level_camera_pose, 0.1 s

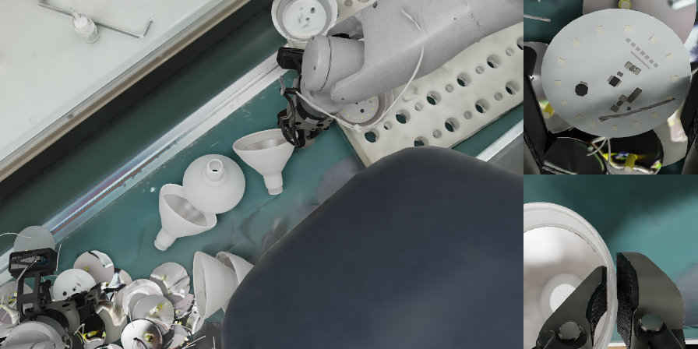R 58 970 232, -23 96 -17, 97 23 0, 5. L -332 990 -50, -2 92 40, 99 -4 14, 75. Camera 1049, 0 99 16, 100 0 0
R515742308477596483597523500005 L417748238498592540599496514075

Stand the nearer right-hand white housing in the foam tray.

R517734312473596490596528507000 L422743240499592539600497508064
